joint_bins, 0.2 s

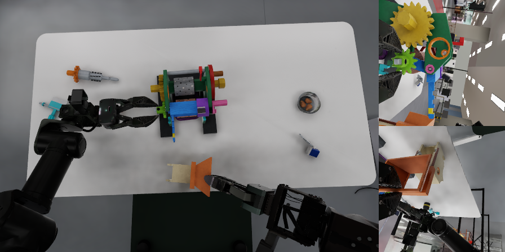R joints -43 -86 87 -147 54 1 10, 259 -52 181, 34 78 -53, 5 55 83, 5. L joints -36 32 -52 -46 56 -22 -81, 460 99 116, 4 -100 0, -98 -4 18, 32. Camera 284 -8 867, 17 1 -99, -3 -100 -1

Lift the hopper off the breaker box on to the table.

126 125 126 125 125 127 129 0 128 128 129 131 129 127 125 87
